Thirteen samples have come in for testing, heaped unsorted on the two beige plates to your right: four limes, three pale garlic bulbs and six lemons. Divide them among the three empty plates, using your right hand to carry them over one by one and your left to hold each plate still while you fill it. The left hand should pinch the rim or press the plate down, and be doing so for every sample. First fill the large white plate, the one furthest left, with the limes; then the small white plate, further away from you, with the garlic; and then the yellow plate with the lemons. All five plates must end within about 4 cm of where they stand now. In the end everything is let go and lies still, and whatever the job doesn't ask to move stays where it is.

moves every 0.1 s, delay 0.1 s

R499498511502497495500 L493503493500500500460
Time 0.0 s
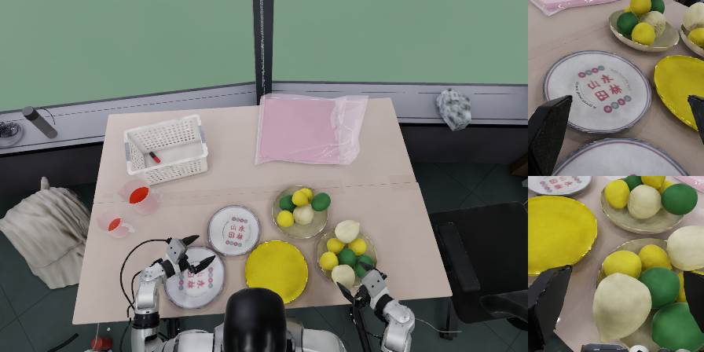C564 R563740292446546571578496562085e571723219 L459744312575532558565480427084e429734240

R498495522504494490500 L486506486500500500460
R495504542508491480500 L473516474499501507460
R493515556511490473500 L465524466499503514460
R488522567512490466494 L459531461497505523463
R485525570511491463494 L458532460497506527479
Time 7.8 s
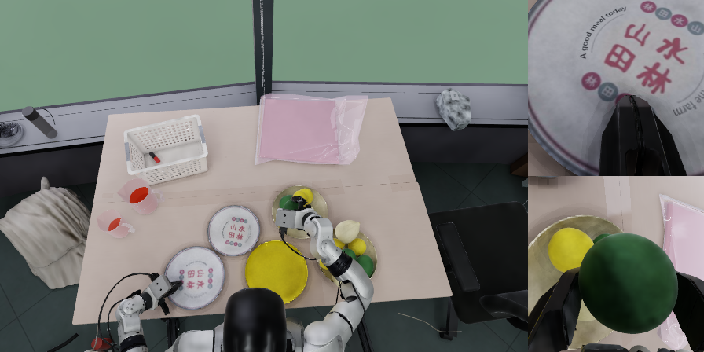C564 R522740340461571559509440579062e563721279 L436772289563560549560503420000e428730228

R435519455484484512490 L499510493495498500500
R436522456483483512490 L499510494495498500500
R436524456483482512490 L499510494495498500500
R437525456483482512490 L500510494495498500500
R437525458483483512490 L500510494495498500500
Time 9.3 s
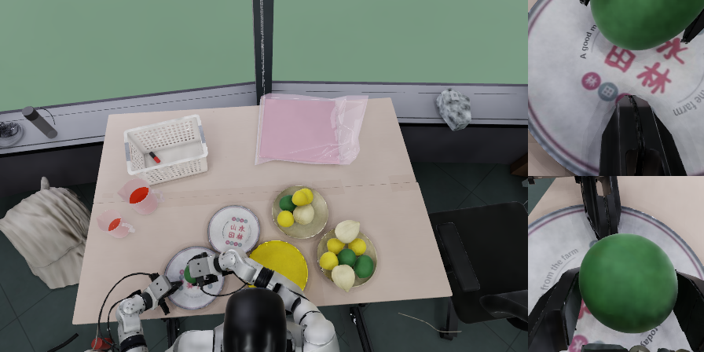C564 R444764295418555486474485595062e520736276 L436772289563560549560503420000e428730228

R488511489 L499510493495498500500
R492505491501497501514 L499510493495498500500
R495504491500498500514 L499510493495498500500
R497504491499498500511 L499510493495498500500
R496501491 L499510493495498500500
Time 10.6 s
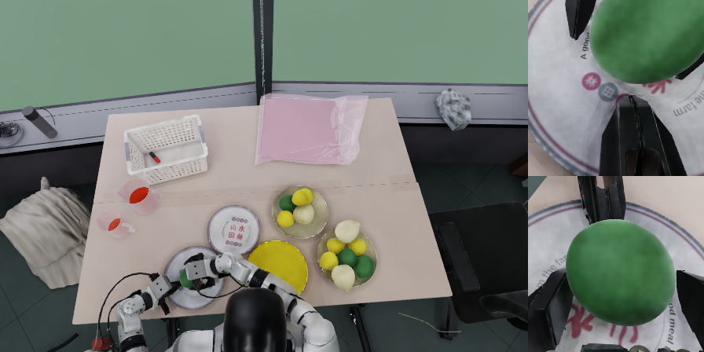C564 R441768294417555486474485595074e517735275 L436772289563560549560503420000e428730228

R495498490 L499510493495498500500
R495499491 L499510494495498500500
R495499491 L499510494495498500500
R500488490 L500510493495498500500
R504476489 L500509493495498500500
R523464489500499501505 L500509494495498500500
R540460491500502501505 L499510493494498499500
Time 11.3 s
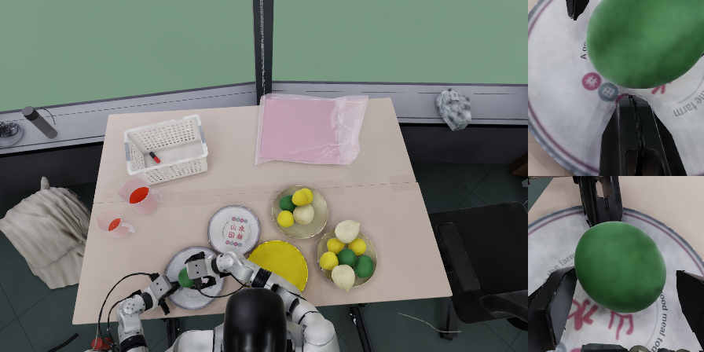C564 R442765294417554487474484595074e519736275 L436772289562560550560503420000e428730228

R557460493500504502508 L499510493494498499500
R563462492500505503506 L499510493495498500500
R569468493499508503500 L500509494495499500500
R569471492498509503500 L500509493495499500500
R570475492497510503500 L499510493495498500500
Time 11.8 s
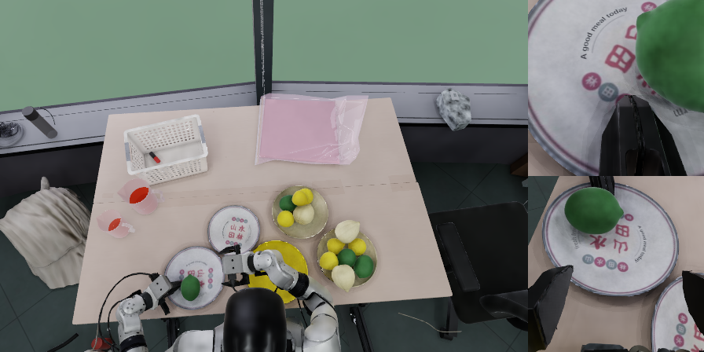C564 R473750297417555500489483598083e543740273 L436772289562560550560503420000e428730228

R572478493496512502500 L499510493495499500500
R573480494496513502500 L499510493495498500500
R573481495496513502500 L500509493495499500500
R575484497496514501500 L500509494495498500500
R575485498497515501500 L499510493495498500500
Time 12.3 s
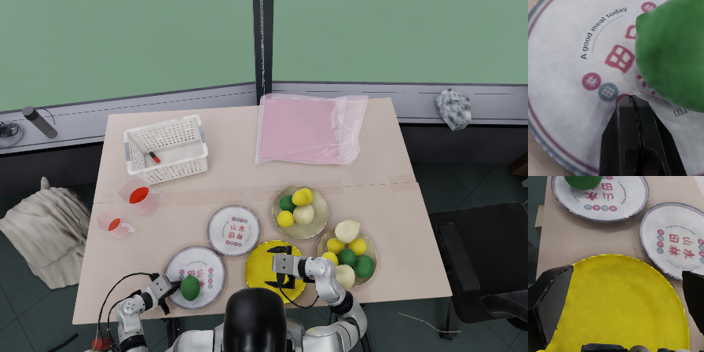C564 R508743297419556516512489599083e564738258 L436772289562560550560503420000e428730228

R577488498497516500500e528478454 L499510493495498500500
R579491499497516499500e524475456 L499510493495498500500
R579495498498515499500 L499510493495498500500
R578498499499516500500 L499510493495498500500
R580507497500516499500 L499510493495498500500
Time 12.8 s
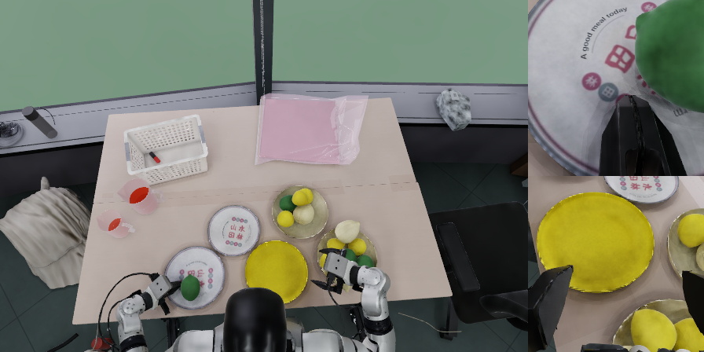C564 R543739297427559534536492593083e574729241 L436772289562560550560503420000e428730228

R582514495500516497500e508479479 L499510493495498500500
R579521493501515496500 L499510493495498500500
R574522494502513497500 L499510493495498500500
R560526497503511498500 L499510493495498500500
R547529497502508498500 L499510493495498500500
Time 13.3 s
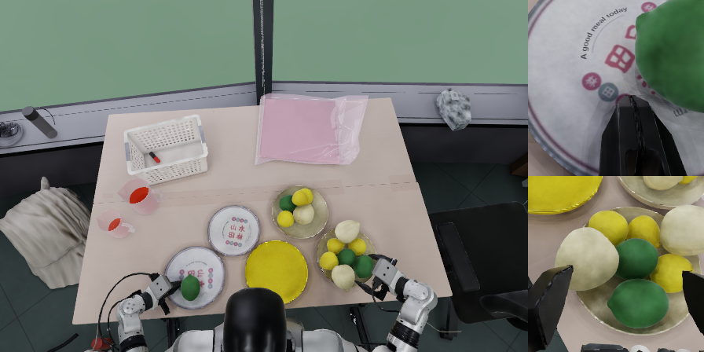C564 R578746296440562551557487581083e577724235 L436772289562560550560503420000e428730228

R522527500501505500500 L499510493495498500500
R507524501498502499500 L499510493495498500500
R499516500e501497499 L500510493495498500500
R499510497e502495497 L500509493495498500500
R499505495 L499510493495498500500
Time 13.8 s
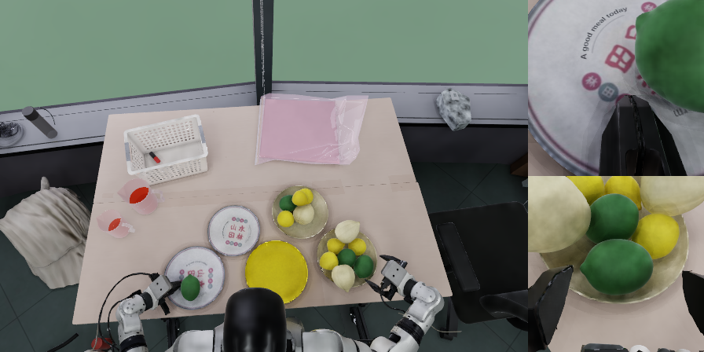C564 R586755297444562555561485578083e578724240 L436772289562560550560503420000e428730228

R499502497 L499510493494498500500
R500502497 L499510493495498500500
R500502496 L499510493495499500500
R500502496 L499510493495498500500
R500501497 L499510493495499500500
R500501497 L500509493495499500500
R500501497 L499510493495498500500
R500501497 L500509493495499500500
R500501496 L499510493495498500500
R500501496 L499510493495498500500
R497509501 L499510493495498500500
R494516506 L499510493495498500500
R491524509 L499510493495498500500
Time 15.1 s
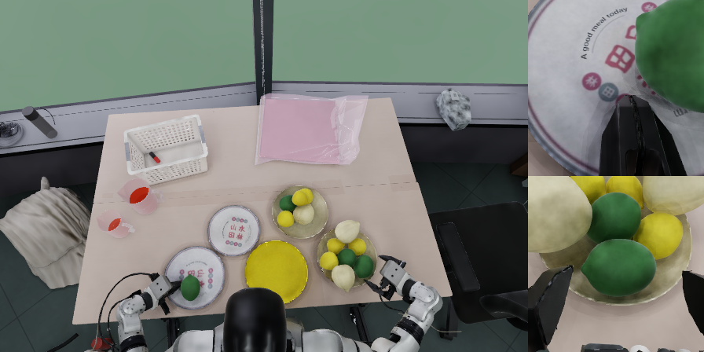C564 R585756299444561556560484578083e578723240 L436772289562560550560503420000e428730228

R489528507 L499510493495498500500
R490525505e499502504 L500510493495499500500
R492520503e500499503 L500509493495499500500
R494515501 L500509493495499500500
R496511502 L500509493495499500500
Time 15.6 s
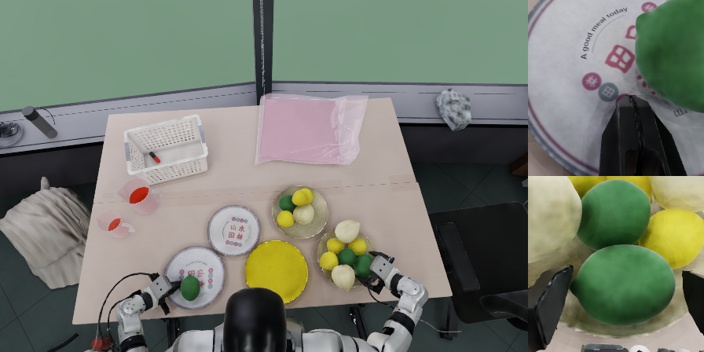C564 R581764303444562555560485579083e577726244 L436772289562560550560503420000e428730228

R498508499499501501460 L499510493495498500500
R499506497499501501460 L499510493495498500500
R500505495498501500460 L499510493495498500500
R499506495498501500460 L499510493495498500500
R502495498498500501460 L499510493495498500500
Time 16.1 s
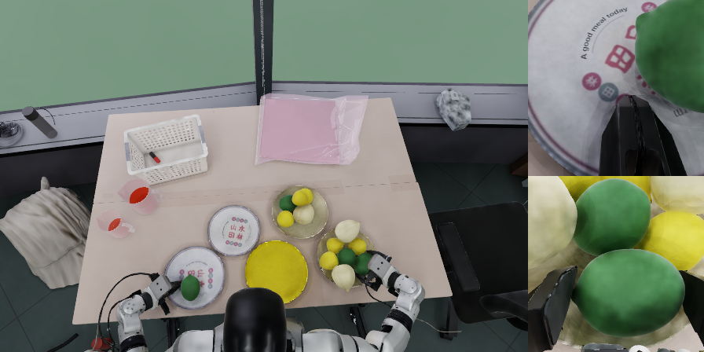C564 R580765305444561556561484578077e576726245 L436772289562560550560503420000e428730228

R504484501e508484500 L499510493495498500500
R503466506e511474500 L500510493495498500500
R499455511498500503490 L500510493495499500500
R474456514497499505490 L499510493495498500500
R456457517496498505490 L499510493494498500500
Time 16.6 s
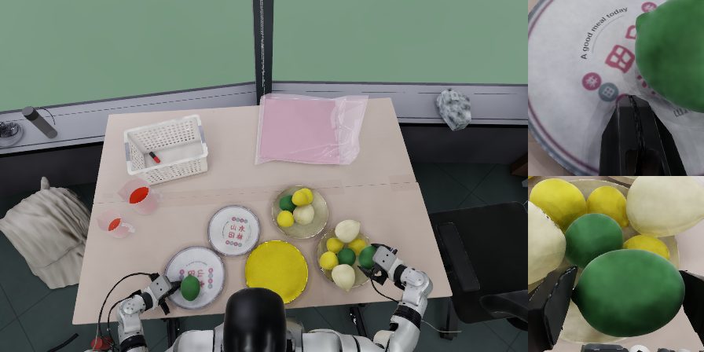C564 R580753308444562555560484579077e579719245 L436772289562560550560503420000e428730228

R437465516496497504490 L500509493495499500500
R429471516496497505490 L499510493495498500500
R424484510494496505490 L499510493495498500500
R422493508493496504490 L499510493495498500500
R422506503491496503490 L499510493495498500500
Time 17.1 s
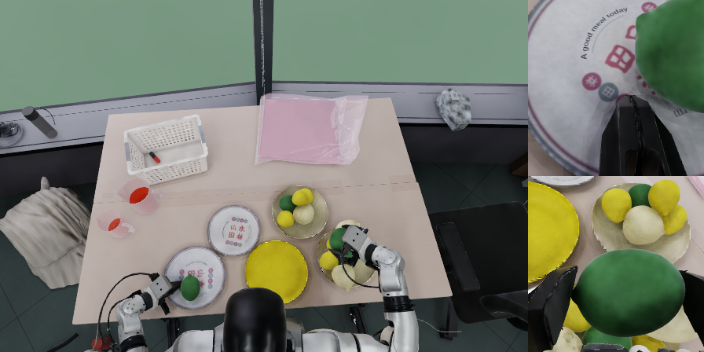C564 R556738317439560551556487582077e581711247 L436772289562560550560503420000e428730228

R423515500489496502490 L499510493495498500500
R424524498488496502490 L499510493495498500500
R425528497488496501490 L499510493495498500500
R427530495488496500490 L499510493495498500500
R429529495489496499490 L499510493495498500500
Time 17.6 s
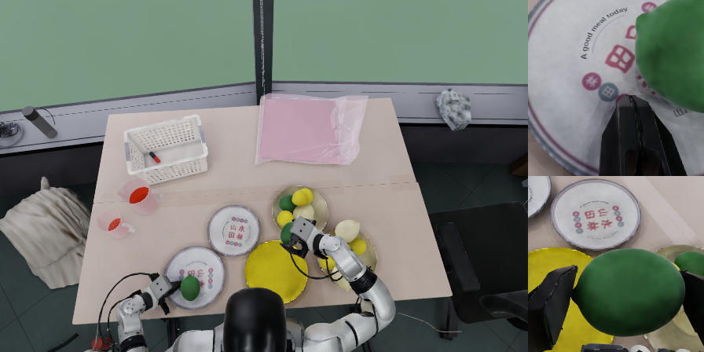C564 R520738321432559543550495587077e574717267 L436772289562560550560503420000e428730228

R430529495490496498490 L499510493495498500500
R430528496491496498490 L499510493495498500500
R430527494493496499490 L499510493495499500500
R430526493494496499490 L500510493495499500500
R431525490496497499490 L500509493495498500500
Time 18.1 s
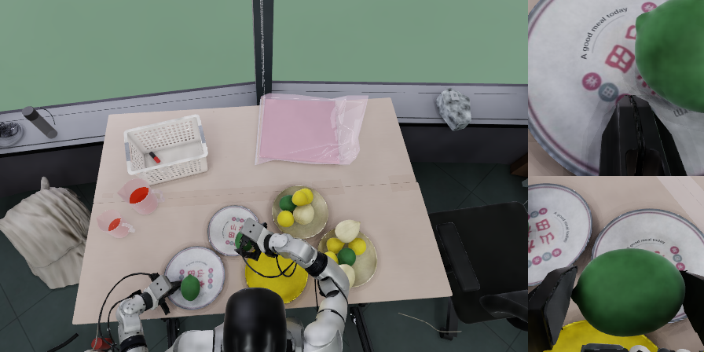C564 R482748318427562528541508591077e548727283 L436772289562560550560503420000e428730228

R429523487496497499490 L500509493495498500500
R431523484497498499490 L499510493495498500500
R432523482498498500490 L499510493494498499500
R444524485 L499510493494498499500
R454524489500499500490 L500510493495499499500
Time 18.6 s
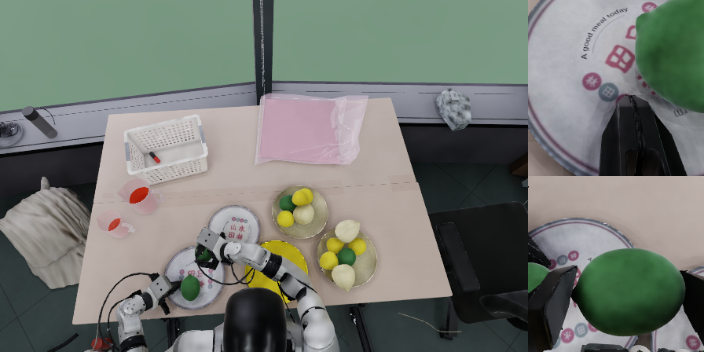C564 R450756311425562521537513592077e523728283 L436772289562560550560503420000e428730228

R469523494 L499509493495499500500
R478522496 L499509493495499500500
R487517498 L500509493495498500500
R490513497 L500510493495498500500
R495509497501498499514 L499510493495498500500
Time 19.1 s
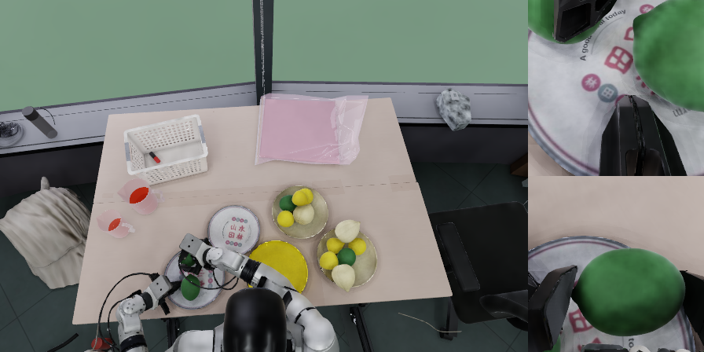C564 R439764311424562522538514592077e511726280 L436772289563560550560503420000e428730228

R498510495501498498508 L498510493495498500500
R501509494500498497507 L499510493495499500500
R497503493 L499509493495499500500
R496501493 L499509493495499500500
R496501493 L499509493495499500500
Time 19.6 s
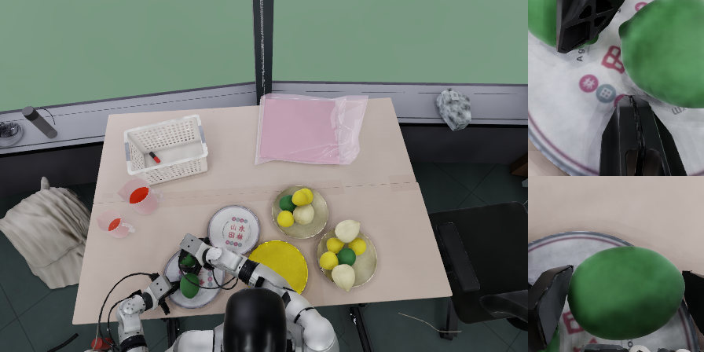C564 R439766311425562522538513592083e510725279 L436772289563560550560503420000e428730228

R496501493 L499509493495499500500
R496500493 L499509493495498500500
R495500493 L499509494495498500500
R495500493 L499509493495499500500
R496500493 L499510493494498500500
R495499493 L499510493495498500500
R495499493 L499509493495498500500
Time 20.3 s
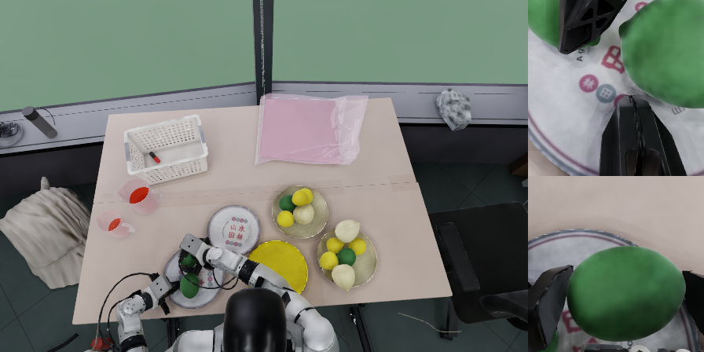C564 R439766311425563522538513592083e510725279 L436772289563560550560503420000e428730228

R496500494 L499510493495498500500
R496501494 L499510493495498500500
R504492494 L499510493495498500500
R511483495 L499510493495498500500
R530472493502496502491 L499510493495498500500
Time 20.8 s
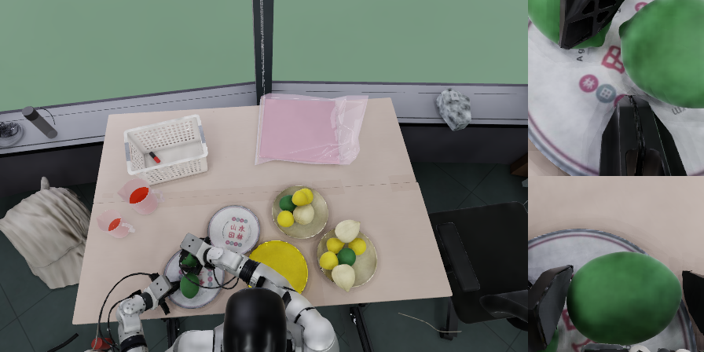C564 R440766311425563522538513592083e511725279 L436772289563560550560503420000e428730228

R546468491502494503491 L499510493495498500500
R559464489503494504486 L499510493495499500500
R563463487503496504490 L499510493495499500500
R566466485501499505494 L499510493495499500500
R567469485500502505500 L499509493495498500500
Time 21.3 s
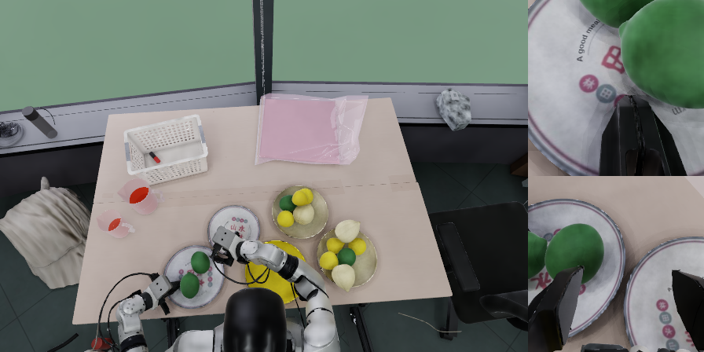C564 R467753314424560526539509592067e537732282 L436772289563560550560503420000e428730228

R570475486497506504500 L499509493495498500500
R571478486495508505500 L499509493495498500500
R573481486493512505500 L499510493494498500500
R574483487492514505500 L499510493494498500500
R574486487489517506500e550481456 L498510493494498500500
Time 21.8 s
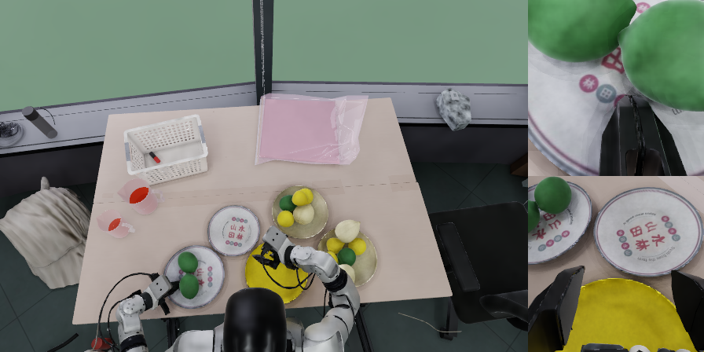C564 R499745312427559535552514584066e558733273 L436772289563560550560503420000e428730228

R576489489488520506500e549472449 L498510493495498500500
R573491489485522509500 L499510493495498500500
R571492492485524510500 L499509493495498500500
R575499493482527509500 L499509493495498500500
R578506492479529508500e514469468 L499510493495498500500
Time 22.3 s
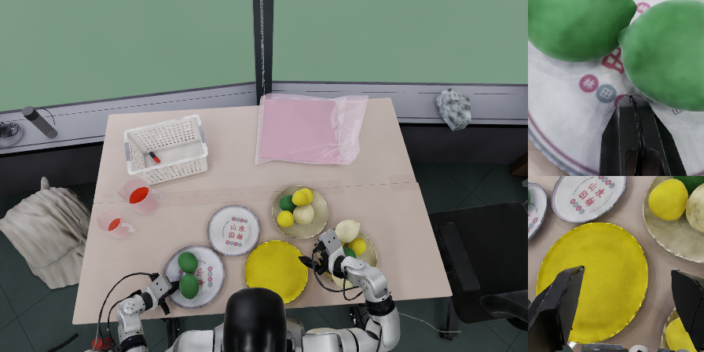C564 R538742307439564547577534554066e577722252 L436772289563560550560503420000e428730228

R578516492477531507500e511467477 L499510493495498500500
R576521493476532506500 L499510493495498500500
R561522496479528507500 L499510493495498500500
R552526494478524505500 L499510493495498500500
R529526495483516504500e501488512 L499510493495498500500
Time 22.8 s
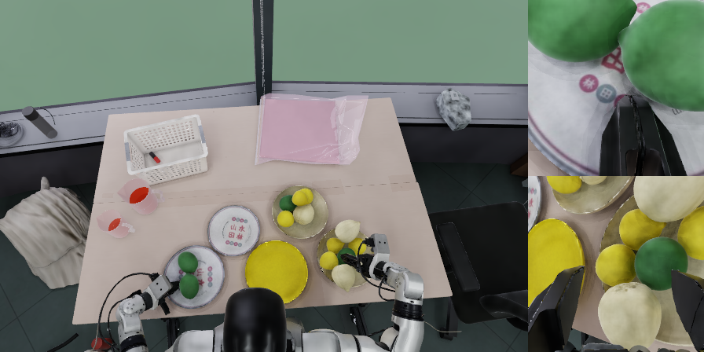C564 R567747305453574549586550508066e581712245 L436772289563560550560503420000e428730228

R514526496488510502500e500494509 L499510493495498500500
R502518497494505502500 L499510493495498500500
R500509498497502502500 L499510493495498500500
R500505497498501502500 L499510493495498500500
R500503497 L499510493495498500500
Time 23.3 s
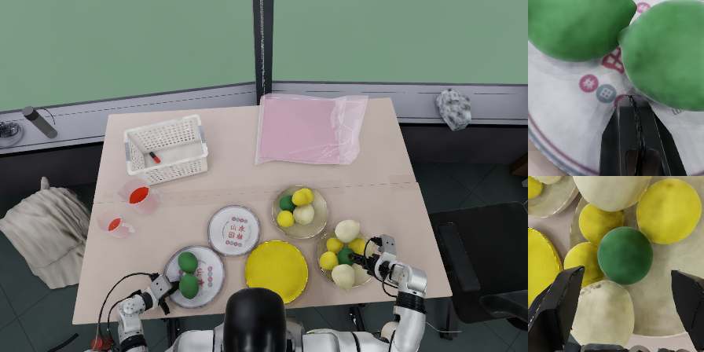C564 R574755304457579544585552489066e581709249 L436772289563560550560503420000e428730228

R502503497 L499509493495498500500
R502503497 L499509493495498500500
R502503497 L499510493495498500500
R502503497 L499510493495498500500
R502503497 L499510493495498500500
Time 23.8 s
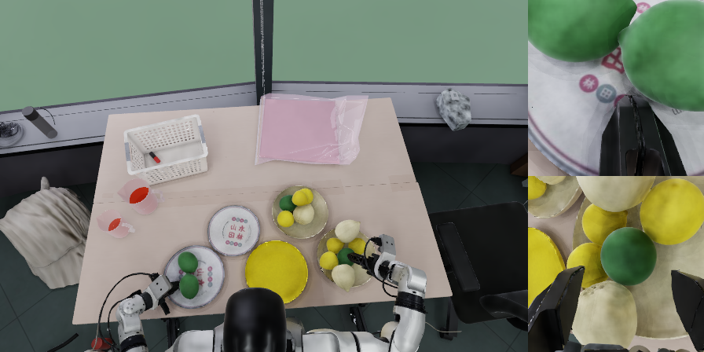C564 R574755305456578544584553489066e581709249 L436772289563560550560503420000e428730228

R501503497 L499510493495498500500
R501502497 L499510493495498500500
R501502497 L499510493495498500500
R502503497 L499509493495498500500
R502503496 L499510493495498500500
R497510499497503504505 L499510493495498500500
R491517503497505508505 L499510493495498500500
